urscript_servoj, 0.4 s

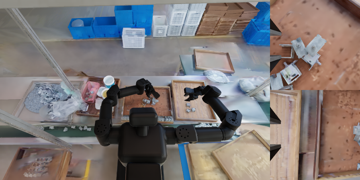R joints -99 -88 109 -97 -20 2 64, 421 -435 216, 17 34 -93, 98 -3 17, 39. L joints -80 8 -94 -74 -7 15 -67, 491 -111 156, 11 -20 -97, -60 76 -22, 38. Camera -198 20 1274, 56 3 -83, 1 -100 -2
servoj([-1.7305, -1.5294, 1.9010, -1.6874, -0.3503, 0.0279, 1.1109]) # right
rq_move(162) # right
servoj([-1.4045, 0.1317, -1.6436, -1.2890, -0.1226, 0.2621, -1.1744]) # left
rq_move(165) # left

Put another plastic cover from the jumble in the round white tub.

rq_move(164) # right
servoj([-1.3913, 0.0855, -1.6877, -1.2541, -0.1704, 0.2841, -1.1484]) # left
rq_move(220) # left
